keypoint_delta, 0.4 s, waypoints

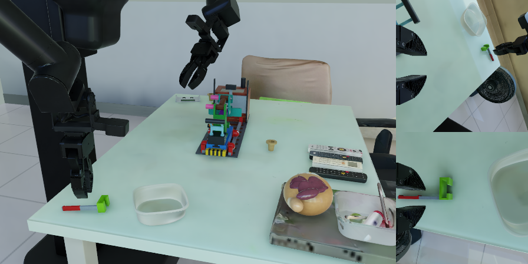R -294 494 831, 0 100 0, -8 0 -100, 25. L -36 318 1240, -45 72 -53, -72 6 69, 32. Camera 556, 0 37 93, 100 0 0

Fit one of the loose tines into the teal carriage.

R500500500500500505499500496 L487499502499496490515503495
